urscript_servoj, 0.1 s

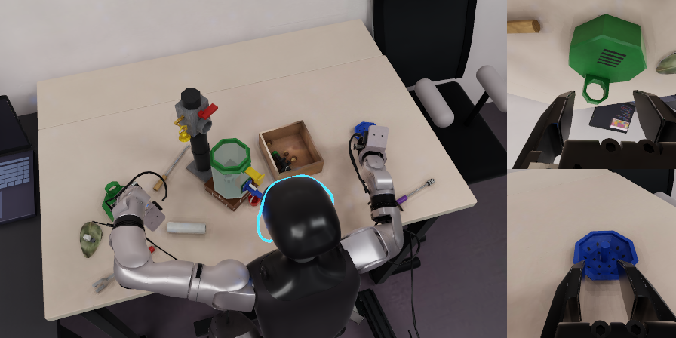R joints -23 -36 -15 11 40 35 -14, 369 -366 51, 85 -38 -37, -41 -91 -1, 28. L joints -89 85 -96 14 37 -21 -39, 355 326 83, 55 28 -79, -59 80 -13, 57. Camera -237 159 1067, 50 -15 -85, -29 -96 0
servoj([-0.4048, -0.6262, -0.2647, 0.1929, 0.7006, 0.6041, -0.2375]) # right
rq_move(171) # right
servoj([-1.5450, 1.4821, -1.6688, 0.2523, 0.6378, -0.3608, -0.6876]) # left
rq_move(86) # left

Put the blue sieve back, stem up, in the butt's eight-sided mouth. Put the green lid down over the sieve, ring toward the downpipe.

servoj([-0.4059, -0.6264, -0.2652, 0.1945, 0.6999, 0.6033, -0.2375]) # right
rq_move(168) # right
servoj([-1.5620, 1.4409, -1.7006, 0.3665, 0.9036, -0.4491, -0.4698]) # left
rq_move(85) # left
